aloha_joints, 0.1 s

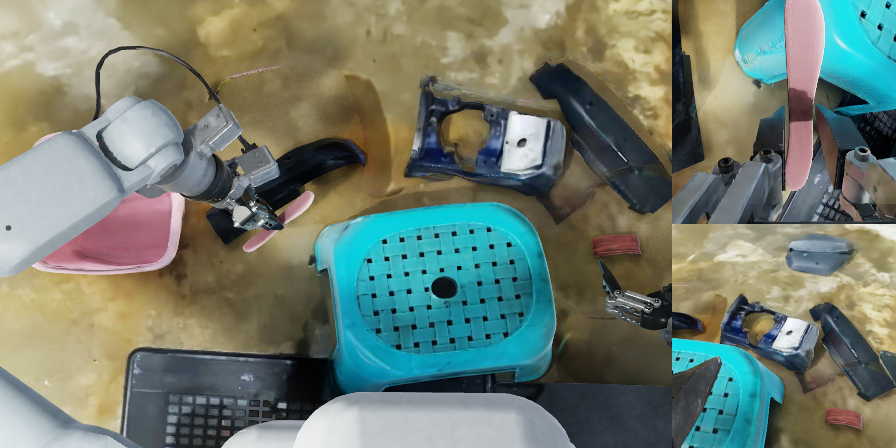R joints -126 63 70 136 33 -26 -23, 306 -331 389, 79 21 -58, 28 -96 3, 101. L joints -9 -32 73 -96 -64 43 34, 367 146 245, -13 -48 -87, -79 -47 38, 20. Camera 107 52 1444, 21 0 -98, 2 -100 0
[-0.162, -0.562, 1.281, -1.679, -1.125, 0.756, 0.591, 0.20, -2.208, 1.107, 1.219, 2.378, 0.584, -0.447, -0.396, 1.00]

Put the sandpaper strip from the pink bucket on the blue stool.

[-0.323, -0.631, 1.486, -1.773, -1.398, 0.756, 0.306, 0.00, -2.208, 1.107, 1.219, 2.378, 0.584, -0.447, -0.396, 1.00]
